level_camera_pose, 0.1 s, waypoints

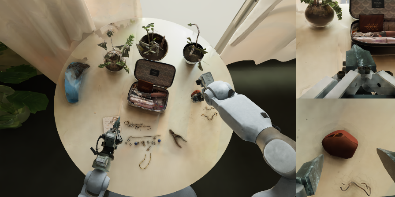R 258 1293 287, -1 98 21, 91 -8 40, 77. L -131 1255 169, 26 27 93, 96 1 -27, 0. Camera 1353, 0 98 20, 100 0 0
R565823322499598521591492540077 L467814292526527593596501473000

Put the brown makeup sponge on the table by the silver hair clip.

R563825323500598522599497513078 L467814292525527593596501473000
